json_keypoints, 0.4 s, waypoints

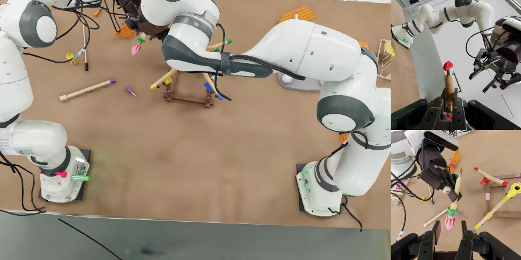R 341 177 447, 35 33 -88, -6 -93 -37, 39. L 412 190 381, -86 -50 7, -14 36 92, 13. Camera -262 -6 1205, 35 0 -94, 5 -100 2
{"right": {"points": [298.2, 138.0, 552.0, 342.3, 204.8, 457.8, 338.9, 149.6, 435.9]}, "left": {"points": [515.2, 250.2, 373.2, 409.4, 195.8, 396.1, 414.0, 184.0, 365.9]}}

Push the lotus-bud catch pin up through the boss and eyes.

{"right": {"points": [260.1, 163.6, 502.0, 320.9, 229.0, 416.5, 306.9, 178.2, 388.5]}, "left": {"points": [515.3, 250.1, 373.0, 410.5, 193.4, 390.2, 413.3, 186.1, 371.5]}}
